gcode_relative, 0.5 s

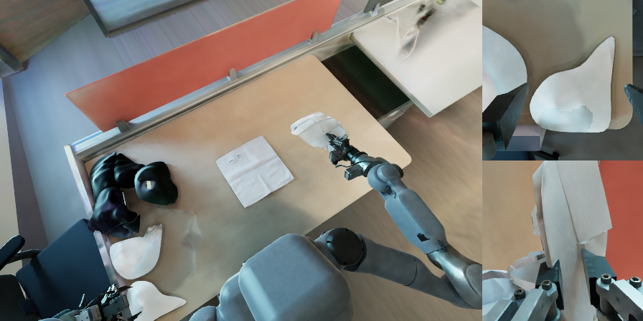R 349 -530 251, 88 -9 -46, 47 -1 89, 21. L 197 433 204, -2 -39 -92, -100 2 1, 87. Camera 114 52 1155, 34 -20 -92, -51 -86 0

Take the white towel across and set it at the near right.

T1 G91 G1 X-27.8 Y-134.2 Z-20.9 A3.2 B8.5 C-16.4 S0.0
T2 G91 G1 X-7.5 Y13.7 Z-2.7 A0.3 B-0.3 C-1.4 S87.5
